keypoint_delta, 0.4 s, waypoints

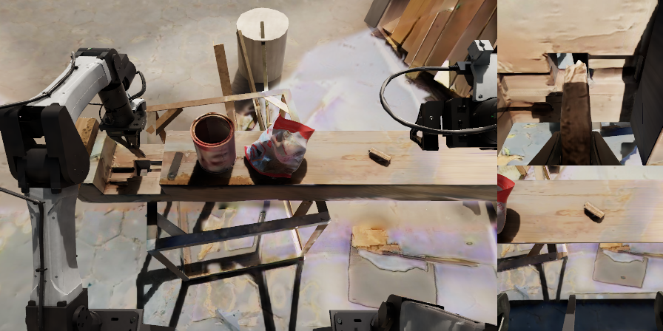R 313 384 281, 1 89 46, 100 -1 0, 98. L -317 665 453, -2 98 -18, 100 2 0, 20. Camera 703, -1 87 50, 100 1 0

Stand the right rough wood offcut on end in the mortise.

R500500500495500500504500500 L496507498484496485525498485
